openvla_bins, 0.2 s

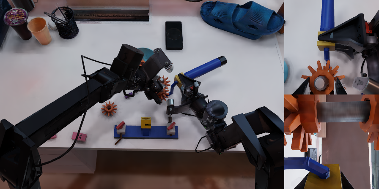R 130 -51 867, -48 -77 42, -4 -47 -88, 34. L 56 -39 799, 65 1 76, 49 76 -42, 28. Camera 843, -3 -46 -89

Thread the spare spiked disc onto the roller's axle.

128 128 128 128 128 128 67 128 131 133 128 128 128 50
